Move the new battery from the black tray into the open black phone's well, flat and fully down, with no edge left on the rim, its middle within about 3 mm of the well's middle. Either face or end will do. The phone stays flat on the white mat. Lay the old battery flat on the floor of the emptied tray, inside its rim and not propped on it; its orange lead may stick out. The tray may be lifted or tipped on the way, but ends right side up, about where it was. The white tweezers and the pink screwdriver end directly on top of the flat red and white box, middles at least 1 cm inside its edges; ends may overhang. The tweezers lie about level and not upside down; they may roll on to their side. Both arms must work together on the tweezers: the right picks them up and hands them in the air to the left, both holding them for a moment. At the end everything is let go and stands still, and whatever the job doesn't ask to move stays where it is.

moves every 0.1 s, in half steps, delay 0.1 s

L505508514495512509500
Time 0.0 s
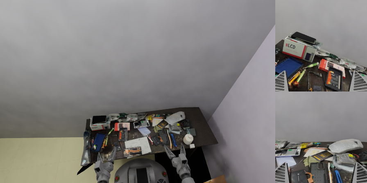C548 R569772359489533594599499512119e565733195 L443771349492534594593468519119e470736189

L512514529488524517500
L522510541488530520500e387586550
L527504545490532520500e375582564
L523508543489532521493
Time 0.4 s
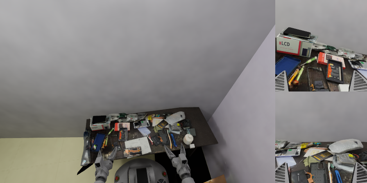C548 R569772359489533594599499512119e565733195 L445776354503542590598482505119e455747197

L523510543489532521493
L522510544489532521494
L519512541487532523500
L516510541487530523500
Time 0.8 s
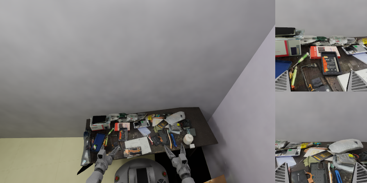C548 R569772359489533594599499512119e565733195 L449780361515552584599495485109e433756214

L515510542487530523500e364478608
L516512541487532523494e343432602
L503516540485532527494e347406606
L496516541486530528495
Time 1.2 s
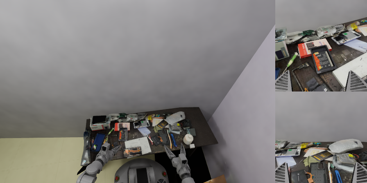C548 R569772359489533594599499512119e565733195 L454783368525563574593505464103e409750235

L498512542488528527500
L502512542488528524500
L497508545490528526500
L500504546490530526494e451374606
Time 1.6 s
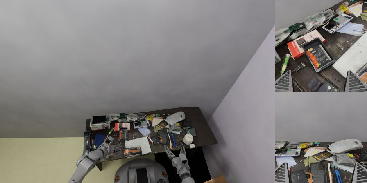C548 R569772359489533594599499512119e565733195 L457789374529574560582514444101e393732257

L496498551491528525494e462362608
L491492553491526525495
L491484560493526523500
L493474569497528522500
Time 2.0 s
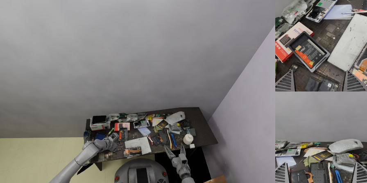C548 R569772359489533594599499512119e565733195 L460796378528585544565517426093e389713278

L498472570497528522500
L507474568496528521494
L513474566495528519494
L516478566495528519495
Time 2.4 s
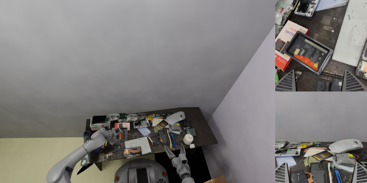C548 R569772359489533594599499512119e565733195 L460798385522593531545519413086e394705298

L518482562495528519500
L521484560494530518500
L521490557492530519500
L515486542497518512500
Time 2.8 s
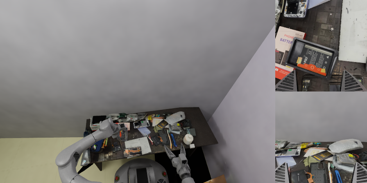C548 R569772359489533594599499512119e565733195 L462800394514597520525516404085e403697314

L517488535497516510494e542462541
L510504525494518512494e549462543
L515494532494520512500
L513490523498512507500
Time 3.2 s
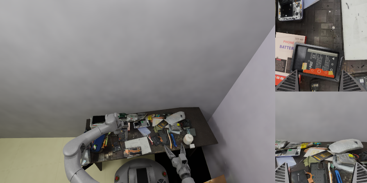C548 R569772359489533594599499512119e565733195 L464800398508599514512513402078e412691323

L510494520499510506500
L505502514496510505500
L505502514495510506500e537472522
L505502514498508507500e539468521
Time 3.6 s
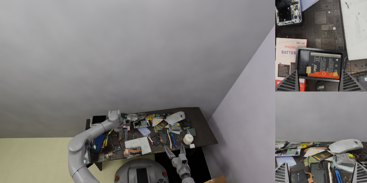C548 R569772359489533594599499512119e565733195 L465802400504599510506510401078e418688327

L510492523499508506500
L509494518499510506500
L507500512496508505500
L503500508
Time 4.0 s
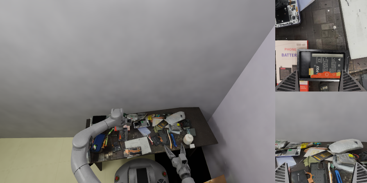C548 R569772359489533594599499512119e565733195 L466801403501600509500509400078e424685330

L501498504e510486503
Le503488500
L502494506
L504496505
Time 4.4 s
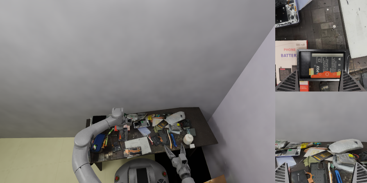C548 R569772359489533594599499512119e565733195 L466802403501600508499508400078e426684331

L502498503
L502498503
L502498503
L501498504
L501498504
L502498503
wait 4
L499524518502502499500
L499548534501504502500
L498560524
L500556510
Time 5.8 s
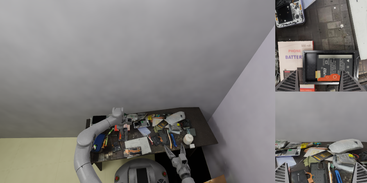C548 R569772359489533594599499512119e565733195 L466808408501600509498509400078e429687333

L498540501
L499526498
L498514497500500500494e507492502
L498506494500500500494e503486500
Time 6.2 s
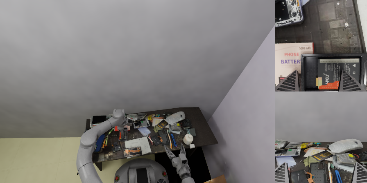C548 R569772359489533594599499512119e565733195 L466813408501600509498509400076e432690334

L497502500500502500489
L492506499498500501493
L492506503500500503489e511492504
L495504504500500503493e514490505
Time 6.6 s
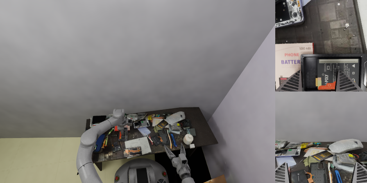C548 R569772359489533594599499512119e565733195 L466813409501600509498509400062e432689334

L498502504
L497504500
L499492498
L498476497
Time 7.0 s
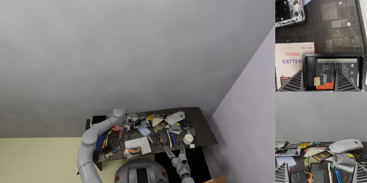C548 R569772359489533594599499512119e565733195 L466812410500600509497509400058e433687335

L498470491
L496470485
L497488477499498498514
L495502474500498500514
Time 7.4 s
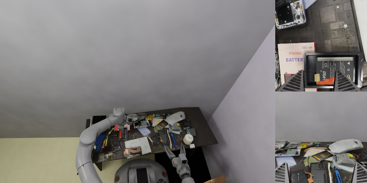C548 R569772359489533594599499512119e565733195 L467807408500600509497509400063e432685334

L494508476500498500509e484488492
L495506484e494488495
L495500491502500499515
L497502490502500499515
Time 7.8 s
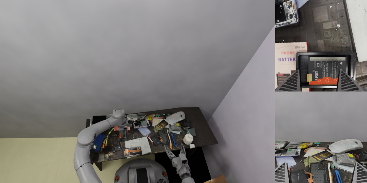C548 R569772359489533594599499512119e565733195 L467808405501599510497510401077e429683333

L496506485500498500509
L496506485
L496506485
L496506485
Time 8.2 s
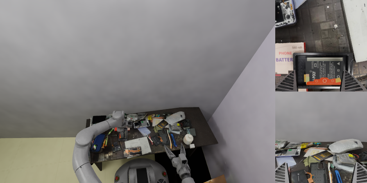C548 R569772359489533594599499512119e565733195 L466809403501599511498511401085e427683332

L497506490
L497504492
L496504495
L496504495
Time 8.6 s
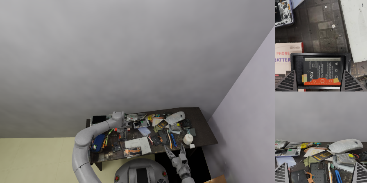C548 R569772359489533594599499512119e565733195 L466809402501599511498511401085e427683331

L496504495
L496504495
L496504495
L496504495
L496504495
L498502497
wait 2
L498510497
L498516497
L499518498
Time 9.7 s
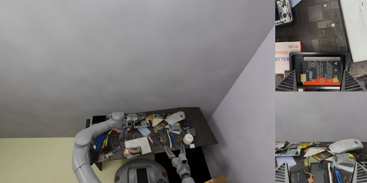C548 R569772359489533594599499512119e565733195 L466811401501599510498510401085e427684331

L500514500
L502512499
L501512502
L502512503
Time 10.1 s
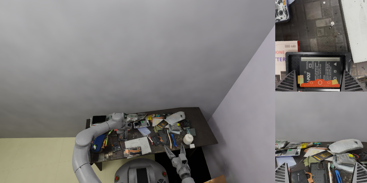C548 R569772359489533594599499512119e565733195 L466813401501599510499510401085e427685332

L502512503
L501510502
L501508502
L501506502
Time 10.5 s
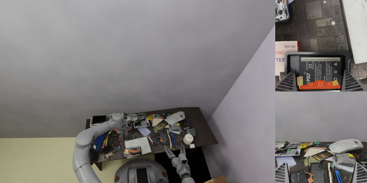C548 R569772359489533594599499512119e565733195 L466814401501599510499510401087e427686332

L501506502
L501506502
L503506500
L502506499
L500506500
L500506500
L500506500
L500506500
L502506499
L502506499
L500506500
L500494500
L502484499
L501478517497502500500
L498474537
L501496540
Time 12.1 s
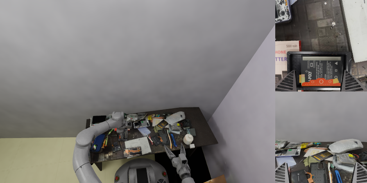C548 R569772359489533594599499512119e565733195 L465811404501600508499508400087e429685333

L502516529498502501500
L504524512
L504520505
L503512498500502500493
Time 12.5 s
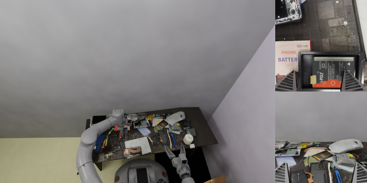C548 R569772359489533594599499512119e565733195 L466813408501600508499508400087e433687334

L501506494500502500493
L500508500501502502485
L498506507501502502490
L496504505501502502493
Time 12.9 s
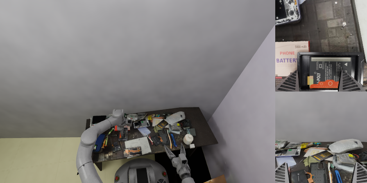C548 R569772359489533594599499512119e565733195 L466813408501600508498508400071e433687334

L496502501
L496486501
L496470498
L496462495
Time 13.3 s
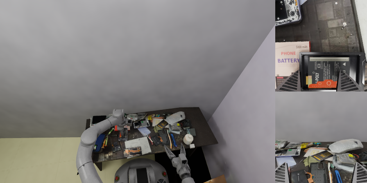C548 R569772359489533594599499512119e565733195 L466811407501600508498508400069e433686334

L497464492
L497482487500500500517
L498496484502500499517e489484493
L498504484502498499510e491488495
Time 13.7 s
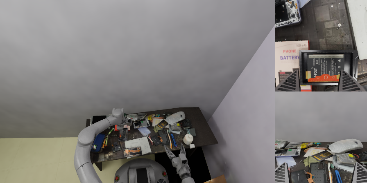C548 R569772359489533594599499512119e565733195 L466808404501600508497508400084e430682333

L499498493
L499500493
L498502491
L498502491503500500500
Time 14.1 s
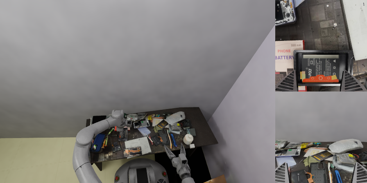C548 R569772359489533594599499512119e565733195 L465808403501600509498509400085e429681332

L498502491
L501500494
hold
hold
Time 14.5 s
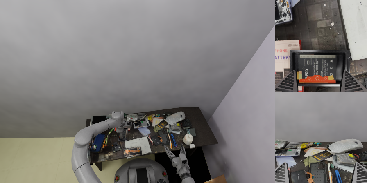C548 R569772359489533594599499512119e565733195 L465809401501600510498510400085e427681331

hold
L502506503
L504512505
L502512503
L505512504
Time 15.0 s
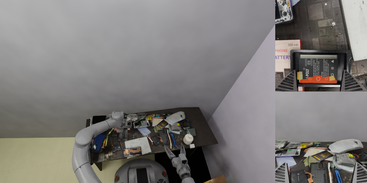C548 R569772359489533594599499512119e565733195 L465810402501600510499510400085e428682332

L505512504
L506512505500504500500
L505508504
L502508503
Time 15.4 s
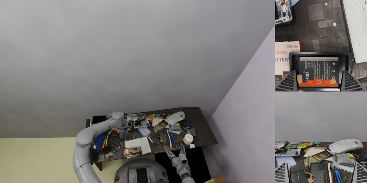C548 R569772359489533594599499512119e565733195 L466812402501600510498510401085e429683332

L500510503
L500514503
L500510503
L500504503
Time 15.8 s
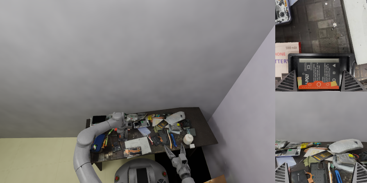C548 R569772359489533594599499512119e565733195 L466814402501600509498509400085e429684333

hold
hold
hold
L500502503
L500504500
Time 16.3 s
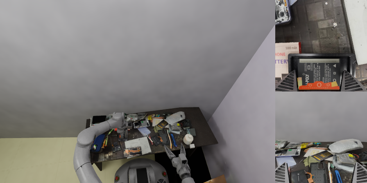C548 R569772359489533594599499512119e565733195 L466814403501600510497510401085e429685333

hold
hold
L498502501500500500495
L498502501500500500495
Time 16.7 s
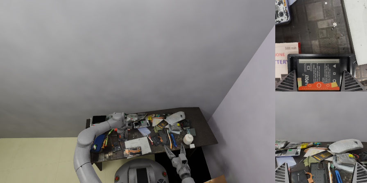C548 R569772359489533594599499512119e565733195 L466814403501600510497510401083e429685333

L500500500500500500492
L500500500500500500492
L500500500500500500495
L500500500500500500495
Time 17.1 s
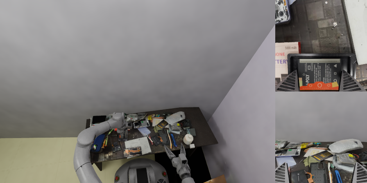C548 R569772359489533594599499512119e566735196 L466814403501600510497510401079e429685333

R487516523492490496495 L500500500500500500506
R475534542485480494495
R474524545488482494492
R472520549488482494492 L500490500
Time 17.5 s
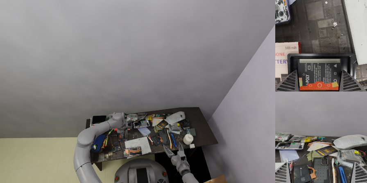C548 R566778365482541589598497521112e571747206 L466814403501600510497510401079e429684333

R469528555484478495492 L502480499
R475520550488480494492 L499478498
R478522550489482493492e567566628 L506470485501510502500
R473532554484478492492 L515460473501522502500
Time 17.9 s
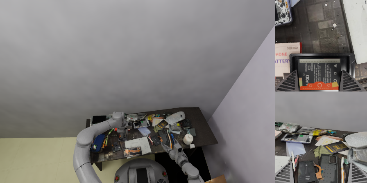C548 R560784373471551581594498534098e582764228 L467811402501599510494510401079e428682332

R485526549487482493492e561540630 L513462477501522502500
R485520552487482493492 L516476478502524503500
R476532554483480491492 L518490471501530504500
R480524546487482493492 L519494475500526503500
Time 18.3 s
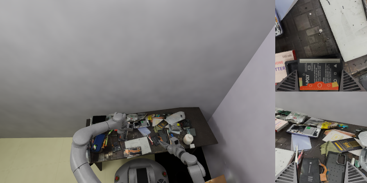C548 R554791381463562569588499548085e594769252 L470807396501599511476511404079e426678330

R488524537483490488492 L520494474500528503500
R479532529472492484492 L524494466501536504500
R480538513463500478492e605416684 L526494459501540504500
R491538505455508472492e589402696 L528494461501540504500
